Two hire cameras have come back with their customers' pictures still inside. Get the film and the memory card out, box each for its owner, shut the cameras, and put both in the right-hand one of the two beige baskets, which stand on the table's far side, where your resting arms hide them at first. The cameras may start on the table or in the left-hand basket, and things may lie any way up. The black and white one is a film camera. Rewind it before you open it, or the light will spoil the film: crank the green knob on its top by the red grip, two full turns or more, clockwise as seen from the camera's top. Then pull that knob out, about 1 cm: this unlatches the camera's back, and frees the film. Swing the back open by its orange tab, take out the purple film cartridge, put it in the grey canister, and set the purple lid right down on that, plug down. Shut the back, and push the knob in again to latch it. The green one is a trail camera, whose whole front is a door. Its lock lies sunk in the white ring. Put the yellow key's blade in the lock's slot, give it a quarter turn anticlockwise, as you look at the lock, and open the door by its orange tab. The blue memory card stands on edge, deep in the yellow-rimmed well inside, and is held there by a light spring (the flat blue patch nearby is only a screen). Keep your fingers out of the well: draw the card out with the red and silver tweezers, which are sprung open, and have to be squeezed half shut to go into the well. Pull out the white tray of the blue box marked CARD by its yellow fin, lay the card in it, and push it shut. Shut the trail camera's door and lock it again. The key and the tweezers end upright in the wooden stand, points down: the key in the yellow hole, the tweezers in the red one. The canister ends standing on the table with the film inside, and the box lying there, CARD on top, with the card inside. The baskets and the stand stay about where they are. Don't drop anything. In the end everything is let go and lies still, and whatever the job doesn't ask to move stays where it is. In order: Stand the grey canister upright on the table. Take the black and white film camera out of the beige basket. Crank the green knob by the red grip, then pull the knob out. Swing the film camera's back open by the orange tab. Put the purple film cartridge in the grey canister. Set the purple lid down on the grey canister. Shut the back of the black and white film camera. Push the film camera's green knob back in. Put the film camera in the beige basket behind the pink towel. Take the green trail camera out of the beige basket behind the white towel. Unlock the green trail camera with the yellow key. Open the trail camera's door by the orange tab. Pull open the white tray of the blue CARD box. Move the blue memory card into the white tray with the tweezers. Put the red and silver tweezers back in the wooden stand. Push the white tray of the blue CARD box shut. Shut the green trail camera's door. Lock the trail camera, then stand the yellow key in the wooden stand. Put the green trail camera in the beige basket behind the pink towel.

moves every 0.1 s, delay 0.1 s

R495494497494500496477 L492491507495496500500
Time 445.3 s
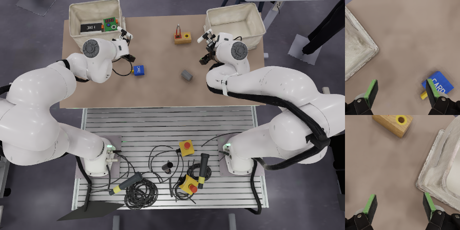C574 R549745410482586549577481562083e596635286 L438744410516586548586512449081e395635284

R490489495487500492477 L484483514490492499500
R485485494484500489480 L479476520489491499500
R485490494485500489490 L480479519490492499500
R474506488479499486500 L475482524489490500500
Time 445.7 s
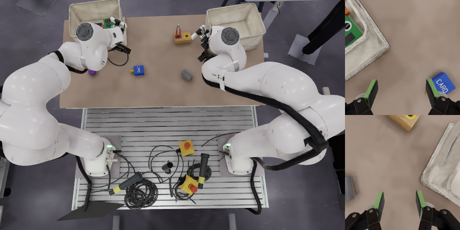C574 R545742407492594533574483565060e594635288 L431737416514591539591504458081e394635286

R462511484472499482500 L468479532488488501500
R451515483468500480500 L460474539487487502500
R451519484469500481500 L457474541486487502500
R464518487476500485500 L455474543486487502500
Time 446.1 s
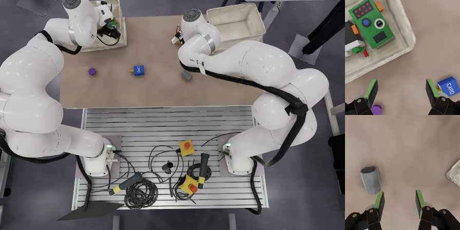C574 R529748397518598495569491572059e584638307 L416729428508597524597499475081e395636296

R473510492483500489500 L456474544486486503500
R481502493486499491500 L466479535489489503500
R481502491484499491500 L475483527491491503500
R487503497491500495500 L480485520492492502500
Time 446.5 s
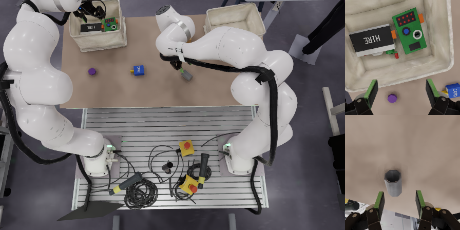C574 R519753392535589470567498574059e573649328 L399720442502600508600498493081e396641316

R495500502 L477484520492492503500
R503494501 L486490514495495502500
R501496498 L497497506
R499502500 L502500499
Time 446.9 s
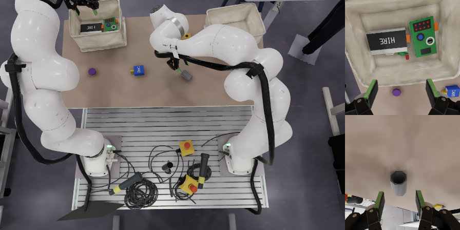C574 R517753392537586466567500574059e569654332 L392715449499600499600501502081e397646328

hold
hold
hold
hold
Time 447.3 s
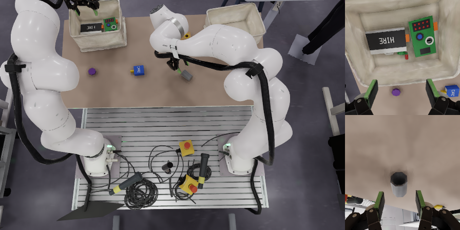C574 R517754392537586466567500574059e569654333 L392715448499600499600501502081e397646327

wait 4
R503508496500499500500
R506516493500498500500
R509522491
R510521493
R509516495
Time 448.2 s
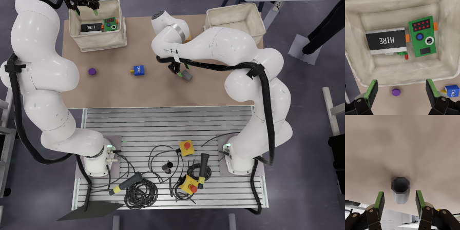C574 R519760389538586466566500575059e570653332 L392715448499600499600501502081e397646327

R507514495
R504507498
R502502500
R501499501500500500460
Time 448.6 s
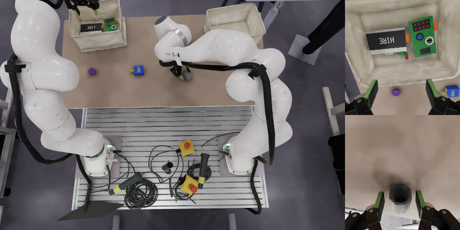C574 R521764387538586467566500575059e570652332 L392715448499600499600501502081e397646327

R501500501500499500460
R501501500500499499460
R501501501500500499460
R501501500500500499464
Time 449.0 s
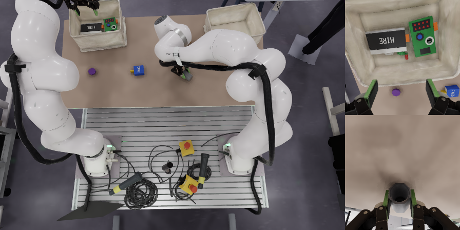C574 R521764388538586467566500575036e571652331 L392715448499600499600501502081e397646327

R501501501500500500465
R500487501500500500465
R499473500500500501490
R478467497494493512490
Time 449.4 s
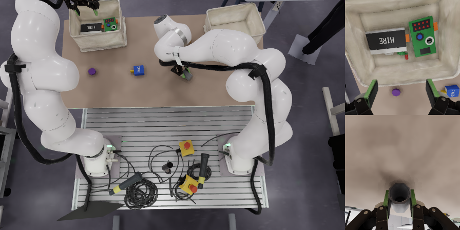C574 R521761388538586467566500575036e571652331 L392715448499600499600501502081e397646327

R458473494489485522490
R446483494488483527490
R444486495489482528490
R441487494491482530490
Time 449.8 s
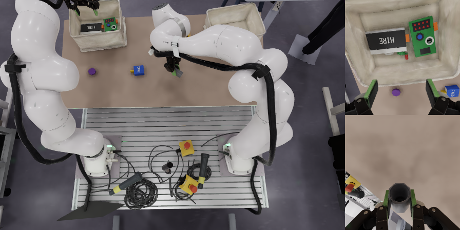C574 R503751385518590460543529585036e572652331 L392715448499600499600501502081e397646327

R440489494492482530490
R439493494494483530490
R438495494496483531490
R438498493498483532490
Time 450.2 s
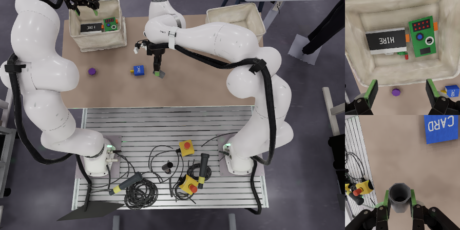C574 R478746381491586450501550587036e571656336 L392715448499600499600501502081e397646327

R440500493499484532490
R439504494500485532490
R439506495501486533490
R441509495503487533490
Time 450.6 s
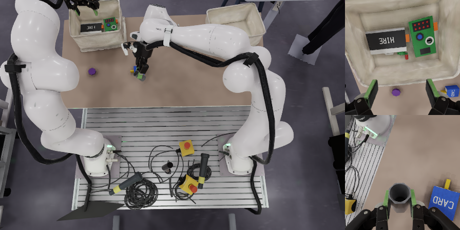C574 R452746377465574443458542580036e568664344 L392715448499600499600501502081e397646327

R443510495504488532490
R456509496504491525490
R466508498504494519490
R473507499504495517490
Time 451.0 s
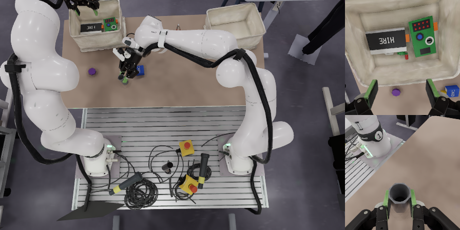C574 R431751374447558438433516573036e564678352 L392715448499600499600501502081e397646327

R472507498504496517490
R483507499502498510490
R494502500
R501496501
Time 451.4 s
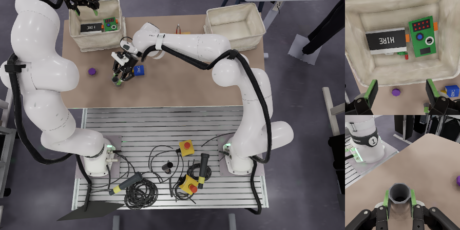C574 R423754372440550438428500570036e561685355 L392715448499600499600501502081e397646327

R501498500
hold
hold
hold
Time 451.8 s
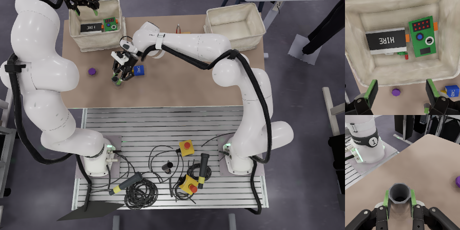C574 R423753372440550438428500570036e561685355 L392715448499600499600501502081e397646327

hold
R501507501 L494502503500508500500
R501514501499500501490 L488503506500515500500
R501516501 L482511510500519499500
R500513501 L482518512500522499500
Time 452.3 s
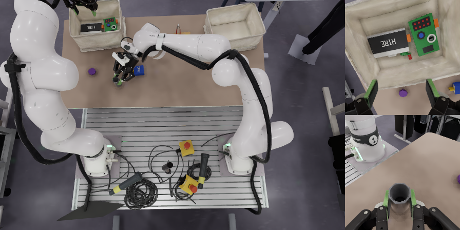C574 R424757373440550437428501570036e561686355 L389716449499600500599501487081e396647328

R499503501 L481527514500528499500
L478531514500533499500
R499500500500500500524 L478531513500535499500
R499501500500500500524 L481529512500535499500
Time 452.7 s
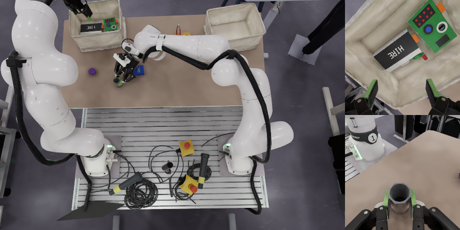C574 R424758373440549437428500570036e561688356 L380727454499600500584501446081e393650333

R499501500500500500524 L486525510500534499500
R499501500500500500516 L487524509500535499500
R503492503500500500507 L490518507500527499500
R506483507 L495511505500520499500
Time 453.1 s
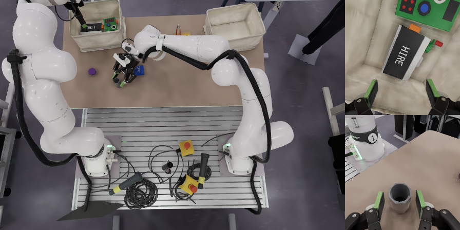C574 R424758373439549437428500570060e562687356 L374738457500600500548500412081e390654338

R510477509 L498507504500518500500
R510477508 L497507503500518500500
R505489503 L497508503500517500500
R501497500 L498507502500517499500
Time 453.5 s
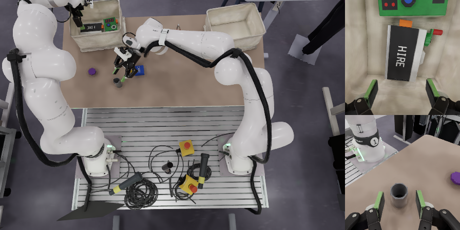C574 R427750377439549437428500570060e564684355 L372741458499600500522500402081e389655339

R500501499 L499504502500510499500
L499502501
hold
hold
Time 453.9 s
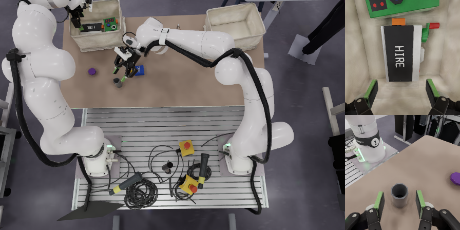C574 R427750377440549437428500569060e564684355 L372743458500600500510500401081e388655340

hold
hold
R505486497499503498500 L500509501
R509471495498505496500 L501518501
R514459492498506496500 L501525501
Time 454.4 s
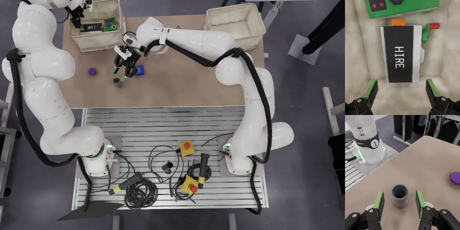C574 R428747376439549438430503571060e566681354 L372744458500600500510500401081e388656340

R515460492497507496500 L501523501
R519457492495509495500 L500517500
R524449492494511494500 L500515500
R529442492494512494500 L500509500
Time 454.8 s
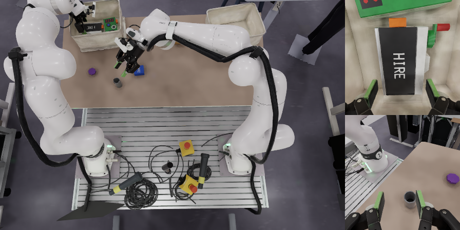C574 R434728374435551443439512579060e574665347 L372753458500600500510500401081e387657342

R532445493494512494500 L500503501
R535449495493512494500 L500499500500500500460
R537449497492513494500 L500499500500500500460
R540451498491515494500 L501500499500500500460
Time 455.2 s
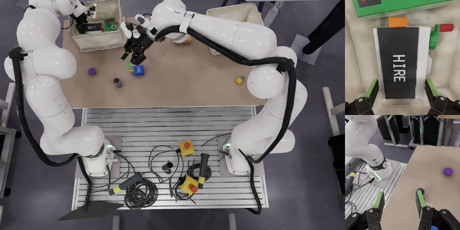C574 R447705373430552451457524587060e584648329 L372755458500600500510500401078e387658342

R542454499490516494500 L500500500500500500460
R548461503488518494500 L500485500500500500460
R551465507486519494500 L500469500500500500460
R555483514484523495500 L500453499
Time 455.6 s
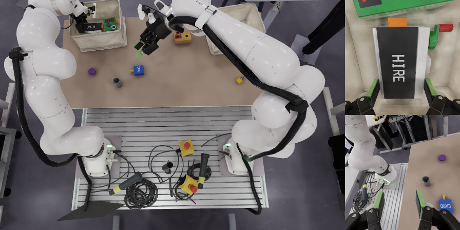C574 R465686376424553461483542589060e584637304 L372752458500600500510500401076e387657342

R554497518481526496500 L500450498
R542527521481525498500 L500452500
R528544520481523500500 L500451501
R511558520484519501500 L502450499500498500490
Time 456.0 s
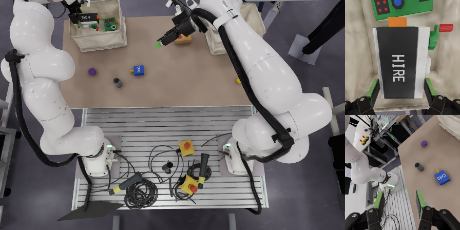C574 R485689385416549477517565574060e580636288 L372733458500600500510500401076e388654338

R503559519487516501500 L504451496500496500490
R494550515490511501500 L525470483503483497490
R493543512493508501500 L544485472506471494490
R492536509495506502500 L556497462507467492490
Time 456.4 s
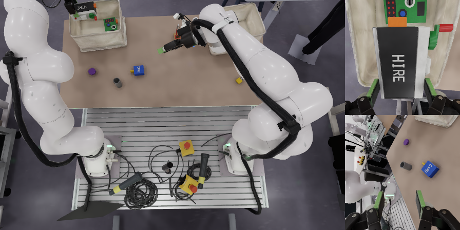C574 R486712392412546486531577556060e583636296 L379717455503600503528502404076e389651333

R491535508495506501500 L553496461507467492490
R494521505497503501500 L550497465506468491490
R498505503 L552499466505468490490
R499495501 L553500465504469489490
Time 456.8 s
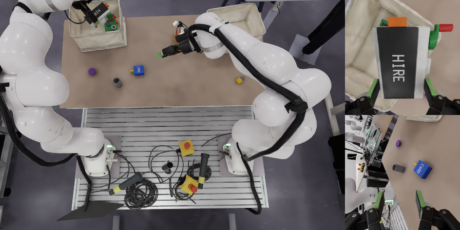C574 R484724394411544489533581549060e587637306 L402715441511598515570503429076e395639310

R499497499 L551499466504470489490
L552500465503470488490
L552501465503470487490
L552502466502471486490
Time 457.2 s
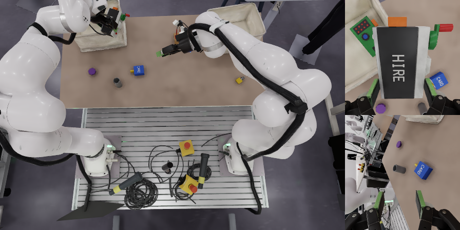C574 R484723394411544489533580549060e587637305 L424716427518595526594491467076e397635292

L552503466501471485490
L551504466500471484490
L551504466501471484490
L552506466500471483490
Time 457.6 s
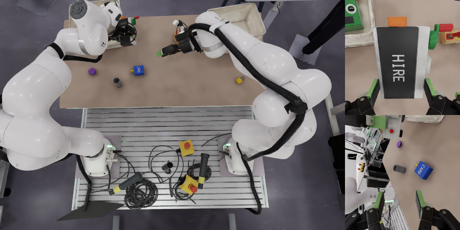C574 R484723394411544489533580549060e587637305 L446718414525590536595470509076e399635278

L552506466499471481490
L551508468498471480490
L550508468498472479490
L529504481500484488490
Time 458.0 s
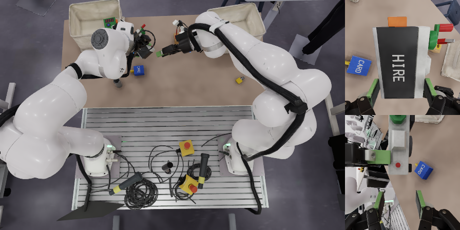C574 R484723394411544489533580549060e587637305 L469722400532583546571447547076e402637269

L507499496501496497490
L494495507
L500496503
L504497500
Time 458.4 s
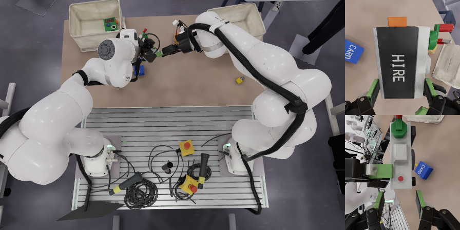C574 R484723394411544489533581549060e587637305 L473723398533581549563443553076e403638267

L501497501
L500496502
L501497502
L501497502
L501497502
R496505500 L501497502
R492509499499501500500 L501497502
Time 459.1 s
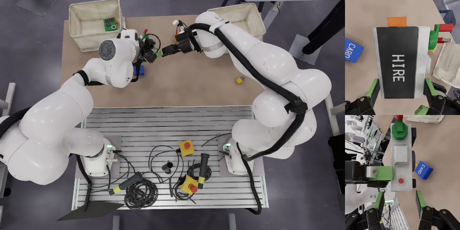C574 R484723394411544489533581549060e587637306 L473723397533581549563443553076e403638267

R489513500 L501498501
R488511501500502501500
R484510501
R480511499
